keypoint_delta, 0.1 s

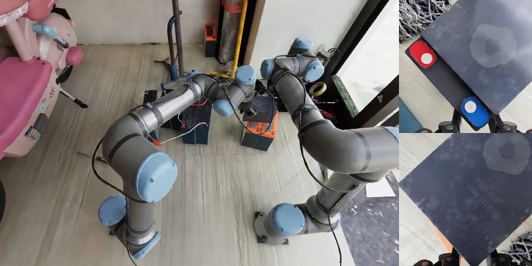R 381 812 722, -15 98 -14, -66 1 75, 30. L 228 811 643, 22 96 19, 66 0 -75, 32. Camera 1075, 1 84 55, 100 -1 0

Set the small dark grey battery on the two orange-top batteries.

R509498497492501507503500494 L513495500497500510511500494
